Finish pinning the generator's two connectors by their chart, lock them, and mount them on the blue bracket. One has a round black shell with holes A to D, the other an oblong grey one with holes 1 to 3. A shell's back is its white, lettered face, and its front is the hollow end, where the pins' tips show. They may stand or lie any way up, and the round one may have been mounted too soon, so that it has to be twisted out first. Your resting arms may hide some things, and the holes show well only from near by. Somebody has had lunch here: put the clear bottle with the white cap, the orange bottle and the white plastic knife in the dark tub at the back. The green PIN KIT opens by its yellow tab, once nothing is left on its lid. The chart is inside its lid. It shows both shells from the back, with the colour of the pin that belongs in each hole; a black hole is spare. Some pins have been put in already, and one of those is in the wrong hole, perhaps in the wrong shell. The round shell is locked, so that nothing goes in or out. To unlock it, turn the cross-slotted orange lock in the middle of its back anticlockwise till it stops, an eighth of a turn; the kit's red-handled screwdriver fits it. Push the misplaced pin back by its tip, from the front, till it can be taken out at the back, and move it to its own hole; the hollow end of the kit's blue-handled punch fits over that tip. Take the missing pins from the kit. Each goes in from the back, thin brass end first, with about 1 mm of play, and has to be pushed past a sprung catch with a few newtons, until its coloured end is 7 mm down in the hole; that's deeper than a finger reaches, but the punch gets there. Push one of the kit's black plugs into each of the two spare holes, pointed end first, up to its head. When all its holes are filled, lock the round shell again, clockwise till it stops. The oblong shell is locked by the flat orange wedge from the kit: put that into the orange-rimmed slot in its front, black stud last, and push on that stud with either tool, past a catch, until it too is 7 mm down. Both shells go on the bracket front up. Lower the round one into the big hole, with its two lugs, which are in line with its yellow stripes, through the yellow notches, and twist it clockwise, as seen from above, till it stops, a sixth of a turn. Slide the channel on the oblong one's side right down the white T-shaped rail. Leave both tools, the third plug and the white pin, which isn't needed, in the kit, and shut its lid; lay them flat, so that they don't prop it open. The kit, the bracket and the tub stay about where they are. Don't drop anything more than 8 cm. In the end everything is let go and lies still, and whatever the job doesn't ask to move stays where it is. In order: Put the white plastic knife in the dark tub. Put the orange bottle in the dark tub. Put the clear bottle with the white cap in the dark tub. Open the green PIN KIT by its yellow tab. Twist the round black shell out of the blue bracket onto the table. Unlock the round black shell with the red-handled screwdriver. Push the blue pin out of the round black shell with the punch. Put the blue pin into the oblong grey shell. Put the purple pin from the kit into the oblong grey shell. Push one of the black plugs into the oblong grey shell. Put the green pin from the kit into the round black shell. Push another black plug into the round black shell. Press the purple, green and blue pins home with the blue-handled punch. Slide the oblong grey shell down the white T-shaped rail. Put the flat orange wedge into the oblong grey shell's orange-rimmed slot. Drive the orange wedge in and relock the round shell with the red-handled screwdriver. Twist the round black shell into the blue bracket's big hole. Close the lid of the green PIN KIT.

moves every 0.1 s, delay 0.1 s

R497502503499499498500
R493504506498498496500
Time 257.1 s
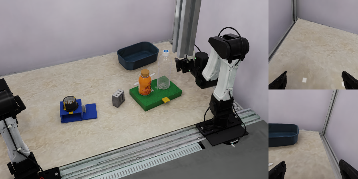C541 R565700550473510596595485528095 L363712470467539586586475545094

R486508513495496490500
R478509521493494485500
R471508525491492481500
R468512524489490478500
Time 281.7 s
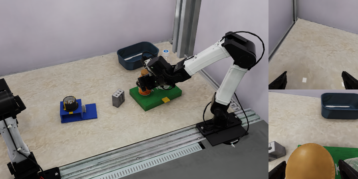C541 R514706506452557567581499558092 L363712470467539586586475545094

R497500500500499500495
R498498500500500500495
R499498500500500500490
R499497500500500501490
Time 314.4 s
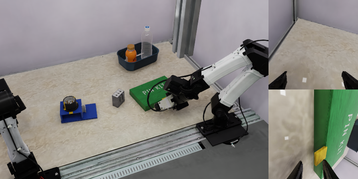C541 R543725489469577557459436565037 L363712470467539586586475545094

R488501504498497503500
R489500502498497503500
R490499500498496503500
R492500498498496501500
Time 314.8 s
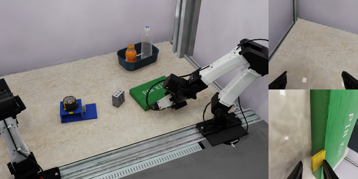C541 R542726491470577557460436565037 L363712470467539586586475545094

R493498497498495500500
R494496497498495499500
R493490499497495499500
R492483502497496499500
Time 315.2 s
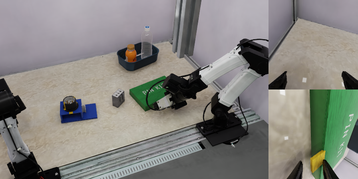C541 R542726491470577556459436565037 L363712470467539586586475545094

R490475504497496499500
R487468505497495501500
R485461507497495501500
R484457510496495501500
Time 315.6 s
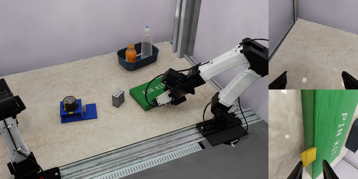C541 R541722493472579555456439566037 L363712470467539586586475545094

R480450515497496503500
R477445520499497504500
R473445523500497505500
R471448525499496505500
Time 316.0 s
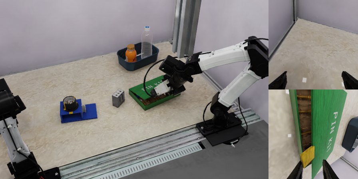C541 R539711496474582551455443568037 L363712470467539586586475545094

R471454527499496504500
R472458527498495504500
R472463527497495502500
R472466527497495502500
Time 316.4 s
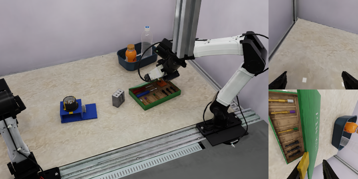C541 R532698506473581551457442569037 L363712470467539586586475545094

R472470529497495502500
R472474530496495502500
R472477531496495502500
R470479533496495502500
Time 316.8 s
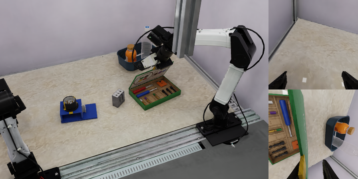C541 R526691516474583550457444571037 L363712470467539586586475545094

R470483534497494502500
R470487534497494502500
R470491535497495502500
R469493535498495502500
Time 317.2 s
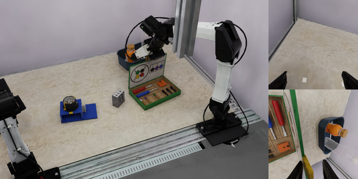C541 R518688528475584548456447572037 L363712470467539586586475545094

R471496533498496503500
R473497531499496503500
R477498525499496504500
R480498522499496504500
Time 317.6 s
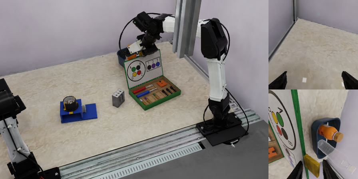C541 R511690539477585547456448573037 L363712470467539586586475545094

R484497515499496504500
R486494511500496504500
R491494503499496503500
R494494498498496502500
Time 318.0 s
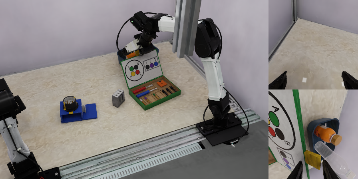C541 R508692544477586547456448573037 L363712470467539586586475545094

R497484492498495502500
R498474488498495502500
R498464487499495504500
R497457486500495505500
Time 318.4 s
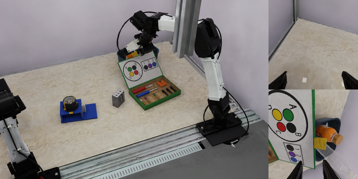C541 R509691543479587545455450574037 L363712470467539586586475545094

R497460488501496506500
R497462488501496506500
R496468489501496506500
R495471489501496507500
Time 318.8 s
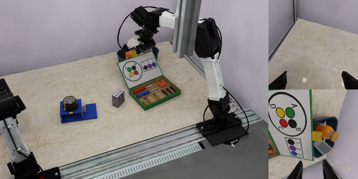C541 R510686542479587545454451574037 L363712470467539586586475545094

R494473490502496507500
R493474491502496507500
R493474491502496507500
R493475491502496507500
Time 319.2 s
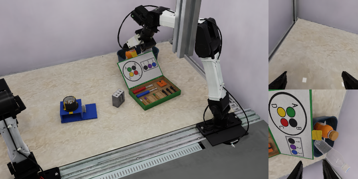C541 R511685542479587545454451574037 L363712470467539586586475545094

R493476492502496507500
R494481494501496505500
R496490497500498503500
R498501500
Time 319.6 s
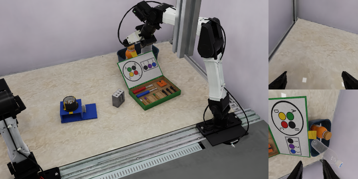C541 R509677540472584546456446572037 L363712470467539586586475545094

R500509500
R500509501
R500509501
R500508501
R500508501
R500508501
R500508501
R500508501
R500507501
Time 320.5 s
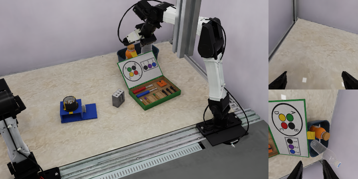C541 R509677540471584545456446572037 L363712470467539586586475545094

R500505501
R501503501
hold
hold
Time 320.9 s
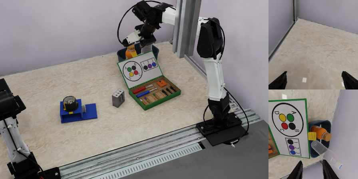C541 R508678540472585545455447572037 L363712470467539586586475545094

hold
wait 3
R493502499500500503500 L502501502498502501500
R486506497499500505500 L505503504497504502500
R473511493497501510500 L508505507494508503500
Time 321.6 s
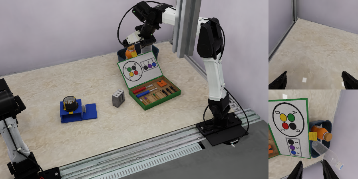C541 R509680540472585544455448572037 L363712470467540586586475545094

R461513490496502515500 L510506510492511505500
R453515489495502518500 L513507513490513505500
R450517487493503520500 L517509514489516506500
R449516486492503521500 L520512513488517505500
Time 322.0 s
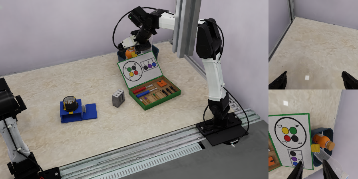C541 R501685536466584541459447574037 L364712472470543585589481541094

R449514485492503522500 L521514511488518505500
R459507488494503518500 L518512508490515504500
R459506486493503518500 L519511508490515504500
R459506484492503519500 L520510508490516504500
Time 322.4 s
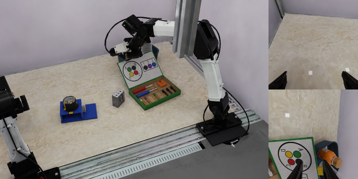C541 R489692531455582536467448579037 L367715475479550584594488531094

R455510479490502520500 L522510510490518504500
R463508483491501517500 L519508508492515503500
R463508481490501517500 L520509506492516503500
R463506478490501518500 L522510505491517503500
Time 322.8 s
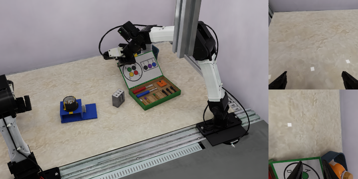C541 R480697525446579530474451583037 L371716477486555582598494520094

R459508473488501519500 L524509506491519504500
R457510466486500520500 L526507507491521504486
R457510464485499520500 L528508505491521504486
R461508465485499520500 L528508503491521503490
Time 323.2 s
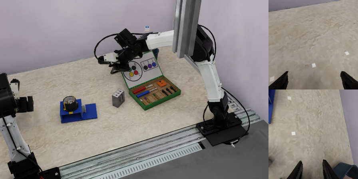C541 R472702517437574522480457588037 L375717479495560580600499507085

R463505465484499520500 L529508502491522503500
R464503462484498520500 L529507501491523502500
R466502461484498519500 L529506500491522502500
R468502458483497518500 L530504499492523501500
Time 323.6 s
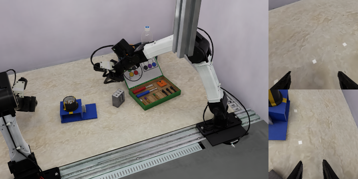C541 R464708506428568511484468593037 L381717480505565575599503490080

R471501457482497518500 L532504497492523501500
R474500458482496517500 L531504496492523500500
R477499456481496516500 L533503495493524500500
R479498454481495516500 L534502493493525500500
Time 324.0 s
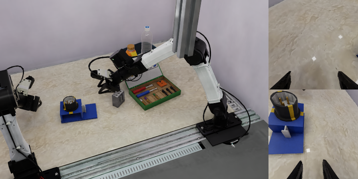C541 R459713494421562499484481597037 L386717481516570570596506473080

R482496458482495515500 L533501493494523499500
R485494464485495513500 L536499491494526499500
R487491471487496512500 L539497490493528498500
R489488481491497510500 L542494487494531498500
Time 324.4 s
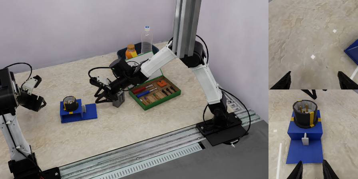C541 R456717482417554488482494598037 L393716480526573563589507455080

R491487488494498508500 L545491485494532497500
R492488493496498506500 L546489480494533495500
R493489495497499505500 L546488478494533494500
R494491495498499505500 L546486476495532493500
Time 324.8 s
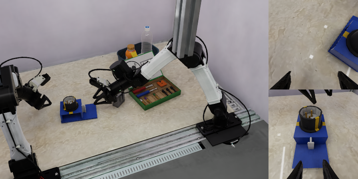C541 R455716479415550485481498598037 L402712479540576552574507433080

R494491496498499504500 L544485475495530492500
R495493496499498504500 L538487476496525492500
R497496497 L532488478496521492500
R498497498 L528489480496518492500
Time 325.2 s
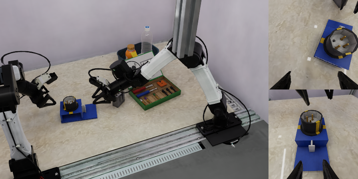C541 R454714478414547483481499598037 L410708476552576539555505417080

R499498499 L526489482496516492500
L524489485497514492500
L522490485497512492500
L520492486497510492500
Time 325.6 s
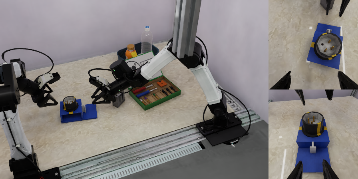C541 R454714478413546482480499598037 L414705474558575533545504411080

L519492487497510492500
L519491488497510492500
L519490489497510492500
L517491490497508492500
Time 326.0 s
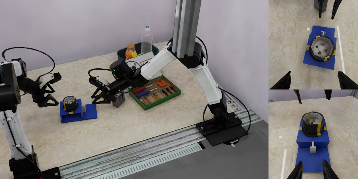C541 R454714478413546482480499598037 L416704472560574529539504408080

L515493490497506492500
L513495491496504493500
L512496492496503493500
L512496493496503493500
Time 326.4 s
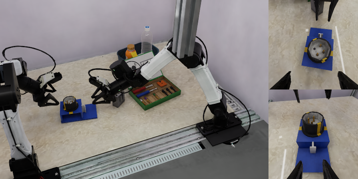C541 R454714478413546482480499598037 L418703472562574527536504407080

L512496493497503493500
L510496494497503494500
L507497495498502496500
L504498497
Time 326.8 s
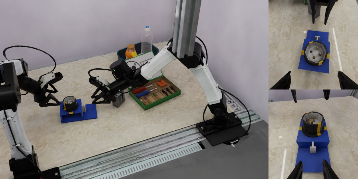C541 R454714478413546482480499598037 L420702470566571524534500406080

hold
hold
hold
hold
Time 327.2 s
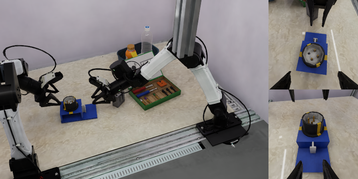C541 R454714478413546482480499598037 L421702470567570523533498406080

L501503502
L504506503500499501500
L511514506501497501500
L516520508501496501500
L514521506500495501500
L511518507500494501500
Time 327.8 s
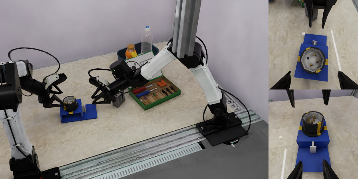C541 R454714478413547482480500598037 L425705470568570522532499405080

L506514510501493502500
L506515509501494502500
L505514507500494503500
L502512506500495503500
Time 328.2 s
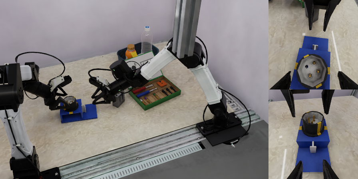C541 R454714478413547482480500598037 L429708472568569524534499406080

L500512505500495503500
L499513505500495503500
L500515503499495503500
L500515503499496503500
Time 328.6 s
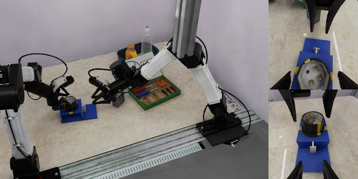C541 R454714478413547482480500598037 L431710473568569526535500406080

L499514503499496503500
L498513503499496503500
L497513502498496503500
L496512501498496504500
